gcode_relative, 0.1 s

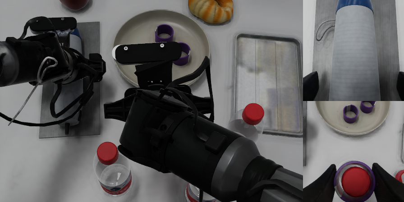R 290 -5 174, 56 5 -83, 18 -98 6, 40. L 400 193 35, 44 12 -89, 22 -98 -2, 88. Camera 30 -34 688, 45 7 -89, 16 -99 0

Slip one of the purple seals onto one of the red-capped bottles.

T1 G91 G1 X0.0 Y0.2 Z-0.4 A0.0 B0.0 C0.0 S79.3
T2 G91 G1 X0.0 Y0.0 Z0.0 A0.0 B0.0 C0.0 S87.7
